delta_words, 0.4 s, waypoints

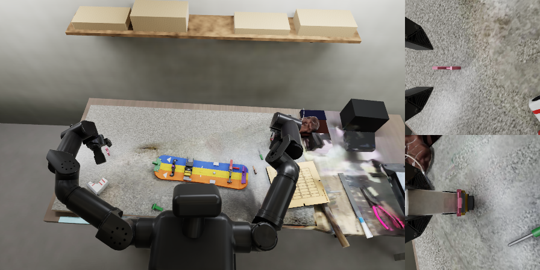R 451 1244 802, 19 87 45, -92 0 39, 33. L -572 1234 689, -13 94 31, -92 0 -40, 56. Camera 1344, 0 85 53, 100 0 0

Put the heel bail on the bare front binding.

R right 0 tipaway 0 close 33 L left 2 down 10 away 5 tipaway 0 close 13
